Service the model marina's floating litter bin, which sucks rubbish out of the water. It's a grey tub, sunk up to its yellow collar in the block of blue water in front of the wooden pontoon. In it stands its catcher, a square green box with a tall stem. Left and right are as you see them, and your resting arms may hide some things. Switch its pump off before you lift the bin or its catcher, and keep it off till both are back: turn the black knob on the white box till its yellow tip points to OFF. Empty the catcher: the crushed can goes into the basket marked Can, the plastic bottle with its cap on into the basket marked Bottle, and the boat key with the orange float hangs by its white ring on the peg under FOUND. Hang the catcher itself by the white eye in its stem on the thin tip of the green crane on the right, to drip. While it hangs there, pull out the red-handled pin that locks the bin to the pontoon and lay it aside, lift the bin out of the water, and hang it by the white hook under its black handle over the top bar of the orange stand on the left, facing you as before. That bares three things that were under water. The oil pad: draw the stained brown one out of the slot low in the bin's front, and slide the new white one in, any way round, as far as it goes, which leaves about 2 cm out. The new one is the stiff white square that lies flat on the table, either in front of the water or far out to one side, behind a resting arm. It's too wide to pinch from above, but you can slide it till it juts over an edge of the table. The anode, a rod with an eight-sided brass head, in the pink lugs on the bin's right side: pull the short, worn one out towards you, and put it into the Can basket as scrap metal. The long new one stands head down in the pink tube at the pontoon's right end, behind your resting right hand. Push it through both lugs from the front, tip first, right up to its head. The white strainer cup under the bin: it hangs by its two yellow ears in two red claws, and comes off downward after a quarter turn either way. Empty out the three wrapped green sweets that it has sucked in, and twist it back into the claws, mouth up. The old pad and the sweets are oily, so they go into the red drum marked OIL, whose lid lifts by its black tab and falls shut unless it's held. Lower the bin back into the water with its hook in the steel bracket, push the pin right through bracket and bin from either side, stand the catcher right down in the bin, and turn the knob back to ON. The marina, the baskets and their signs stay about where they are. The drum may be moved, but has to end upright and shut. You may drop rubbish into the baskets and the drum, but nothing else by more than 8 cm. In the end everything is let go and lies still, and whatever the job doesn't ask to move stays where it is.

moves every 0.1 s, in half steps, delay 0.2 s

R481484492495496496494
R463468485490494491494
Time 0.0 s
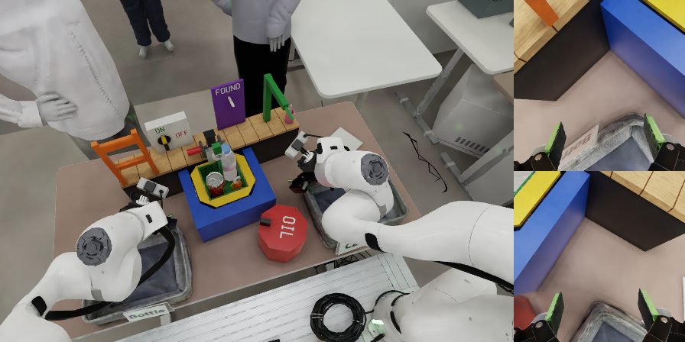C560 R533712373464581547558480579088e621617260 L427719338502584554596513476088e419616202

R441446474481490486484
R434438470478490483490
R427436472477488485481
R426438476479488486490
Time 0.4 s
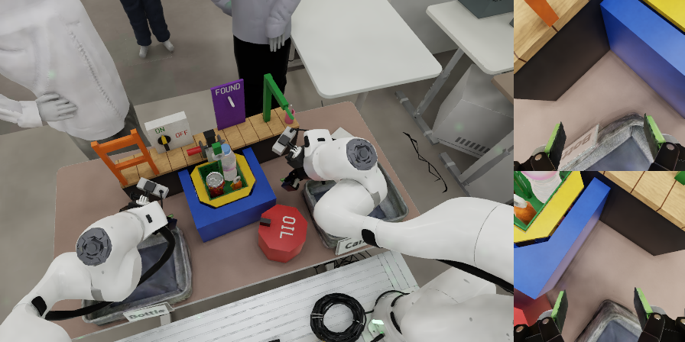C560 R525704368468587537552483584075e620617261 L427719338502584554596513476088e419616202

R426442482479480487481
R422438488479474492490
R420442510484462506485 L515480513493482502490
R424448526487452517494 L528458525486464504490
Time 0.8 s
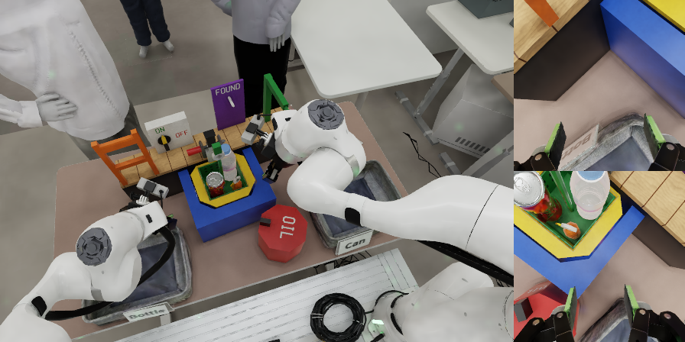C560 R509691363474594520539492592055e613616269 L427719338502584554596513476088e420616202

R440464543490448528494 L546432543478448510475
R469482528495470517500 L526454531485464508483
R474490532498470520500 L530452538483458508486
R463484535499454531500 L533448549484438506480
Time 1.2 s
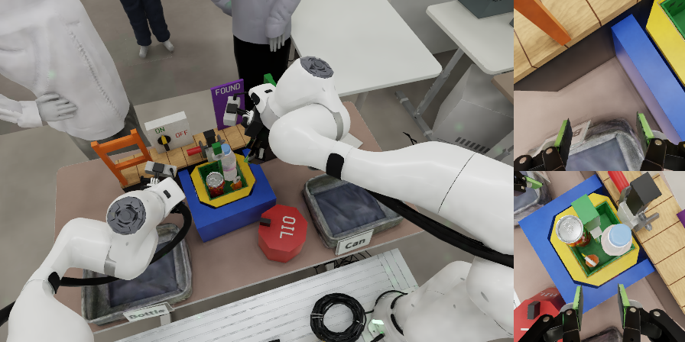C560 R495682371457590501507503600043e604618282 L434708344484589543599517502064e427616207

R458480558494448540500 L551416573483428514484
R472490552496462528500 L532440597511438512480
R472488523499474518500 L501476609536448513490
R485488502500488508500 L486494596558470517492
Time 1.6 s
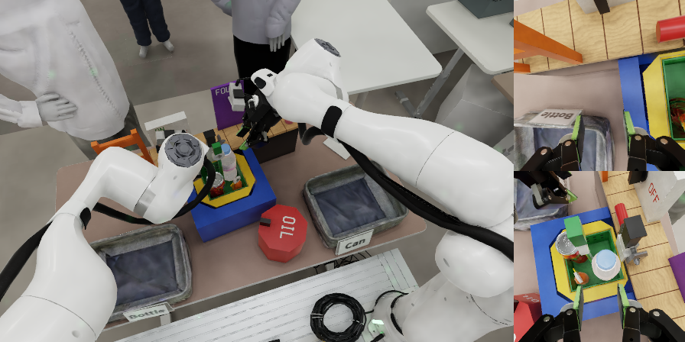C560 R489680378442580485477501597043e599620290 L441697355466590527589521541045e427617223

R499496502 L487482580567486522500
L495448538569510522500
L503420509564524525500
L508420488547522518500
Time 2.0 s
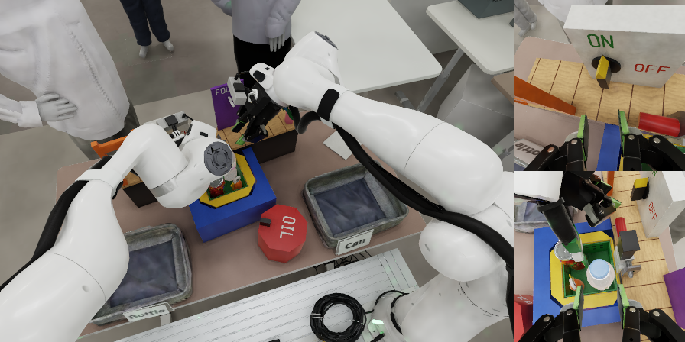C560 R486678380439577480469500595043e596623295 L440691375449564558578506562036e426619231

L506448487530514513500
L499486502509508505500
L496496505
hold
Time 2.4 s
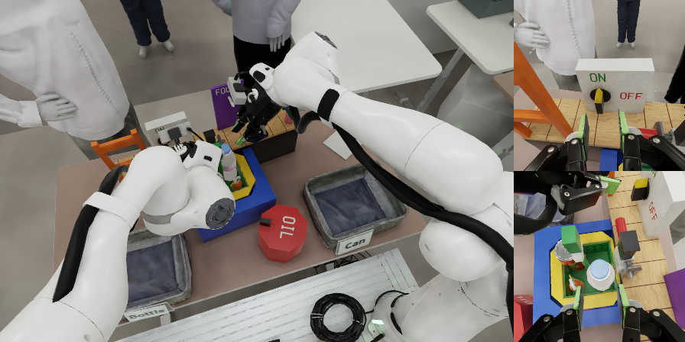C560 R486678380439577480469500595043e596623295 L442679373452542577585500553036e428617220

hold
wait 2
R481520492 L486512521
R464542487 L473522542
R454556486 L465530556
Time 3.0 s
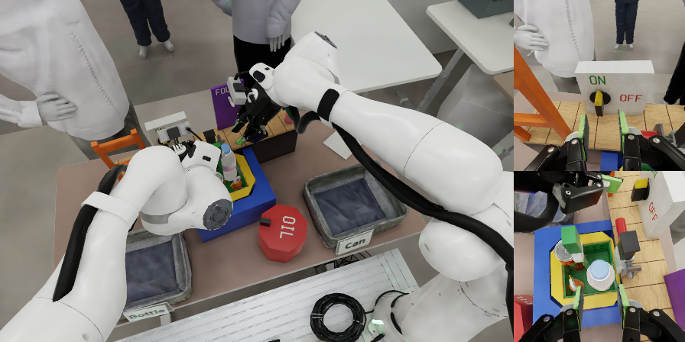C560 R485679379439576479469501595043e595623295 L441679374452543577585501553036e427617223

R464548489 L473526550
R479526492 L485512531
R493510496 L498506522
R496504499 L504506522502502499500
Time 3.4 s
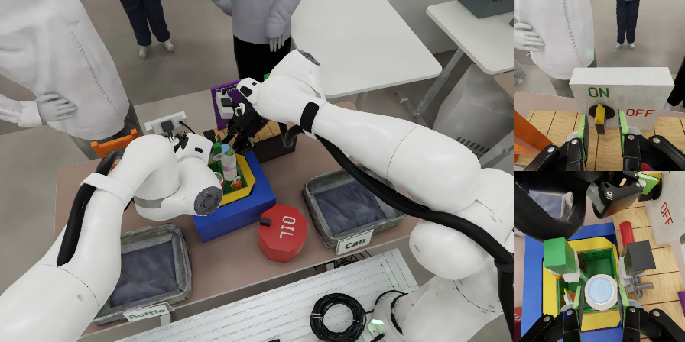C560 R477689377439577480469501595043e592624296 L435685383452543576585501553036e424619231

R500502500502500501460 L513504520502508499500
R500502500502500501460 L519504514502512501500
R500500500500500500460 L513504504500508500500
R500500500500500500469 L508508502500506500500
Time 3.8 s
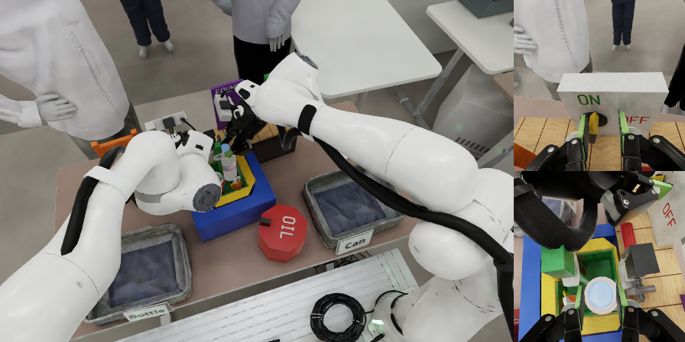C560 R477690377439577480469500595032e592624296 L437685387456542579588500548036e423619234

R500500500500500500469 L512510503500508500500
R500500500500500500469 L512512503501510498500
L507514504501508498500
L505516504500508500500
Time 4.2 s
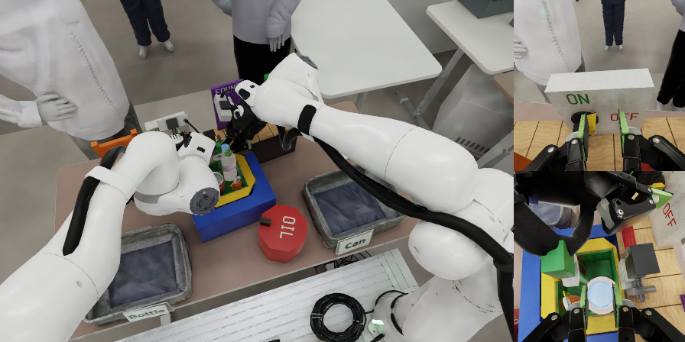C560 R477690377439577480469500595031e592624296 L439686387460542581590500544036e423619234

L506518502500508500500
L504514501
L498506499
hold
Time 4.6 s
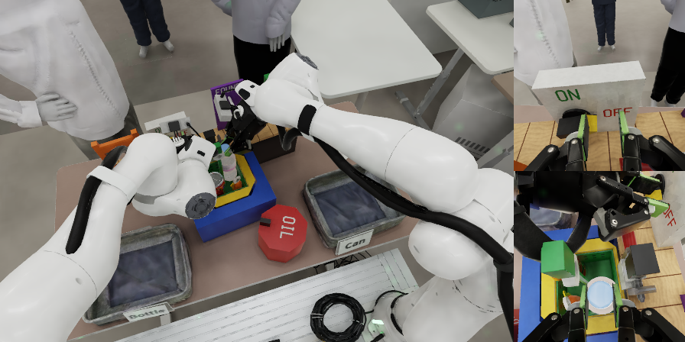C560 R477690377439577480469500595031e592624296 L441689388465542583592500539036e422620234

hold
hold
R508486502498500506490 L498492491
R513474506495500509490 L499484481
R521448506494500513490 L506462452
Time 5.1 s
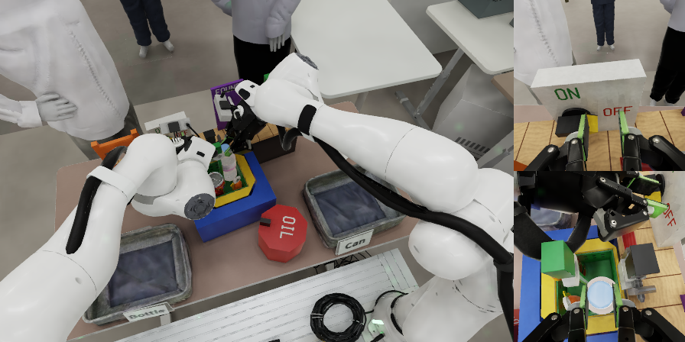C560 R477689377438576480469500595031e592624296 L441689388465542583592500539036e423619233

R521434506494500513490 L510450430
R516418503497500512490 L501446411498498501500
R514414502495498509490 L492450408494496500500
R539432482501504498490 L456468416484488499500
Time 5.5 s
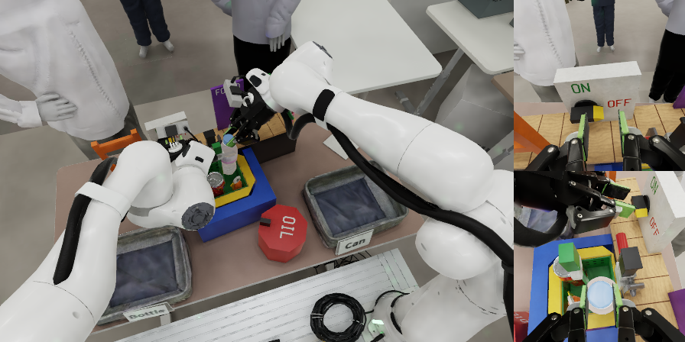C560 R481675379431569477469500595031e596622294 L442679375464542583592500539036e427617219

R568454466503508488490 L428480427477482500500
R575478428507512483490 L411494434473478500504
R560488409505514483490 L416494438475478501500
R526510397505516485490 L417492434475478501506
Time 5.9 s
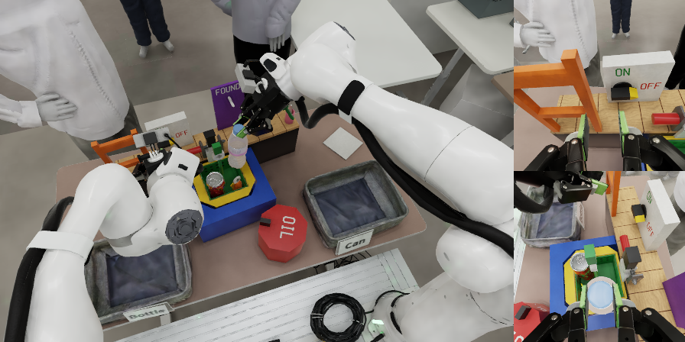C560 R492663371434572481473501596031e604619285 L428674359455553572586506550036e430617202

R504514395504518487490 L417490434475478499500
R477518400503516488490 L415490435478482498500
R464516404503512488490 L416490438480486496500
R438516419503510490490 L416492438483492493500
